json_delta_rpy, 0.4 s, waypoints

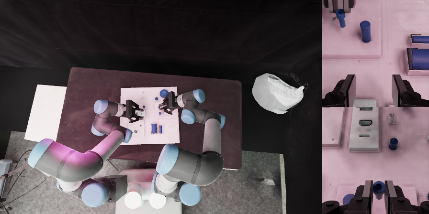R 502 -106 94, -2 71 -71, 100 2 0, 11. L 455 22 103, 2 -71 -70, -100 -2 0, 33. Camera 140 -86 1445, 26 -1 -97, -1 -100 1

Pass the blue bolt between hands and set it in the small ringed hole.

{"right": {"position": {"x": -46.0, "y": 67.3, "z": 0.4}, "rotation": {"roll": 0.1, "pitch": 0.0, "yaw": 0.0}, "grip": 0.00}, "left": {"position": {"x": 0.7, "y": -8.4, "z": -6.2}, "rotation": {"roll": 0.0, "pitch": 0.0, "yaw": 0.2}, "grip": 0.37}}
